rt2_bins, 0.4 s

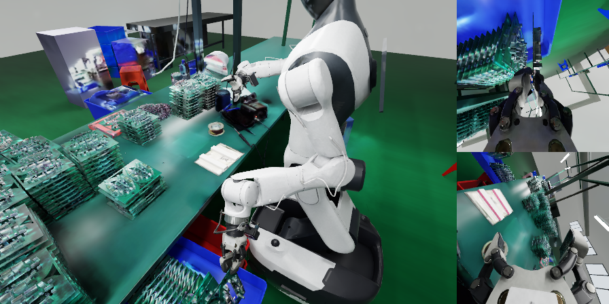R 432 -71 257, -13 98 -14, 45 18 88, 119. L 28 598 0, -23 58 -78, -94 8 34, 4. Camera -118 861 703, 40 -67 -62, -86 -51 0

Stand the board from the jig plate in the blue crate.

0 128 128 128 128 128 128 2 125 127 102 126 131 141 255
